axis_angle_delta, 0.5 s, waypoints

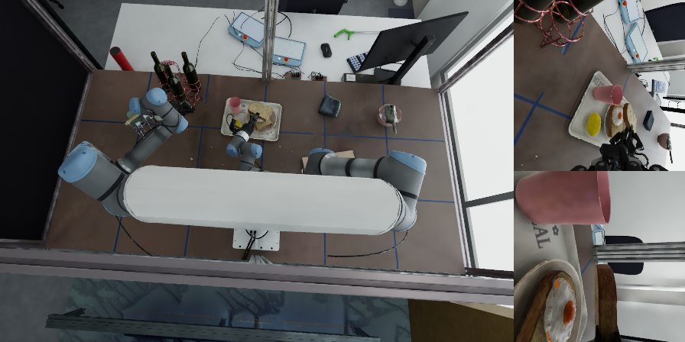R 648 40 112, 88 -42 -24, 21 -10 97, 15. L 568 393 283, 37 -65 -67, 33 -58 74, 17. Camera -143 13 1584, 28 1 -96, 5 -100 1

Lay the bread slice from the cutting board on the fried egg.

right position: -0.4 0.1 -2.6; rotation: -0.55 -0.82 -0.15 1.2; gripper: 1.5
left position: 0.0 0.0 0.1; rotation: 0.25 -0.79 -0.56 0.4; gripper: 1.8
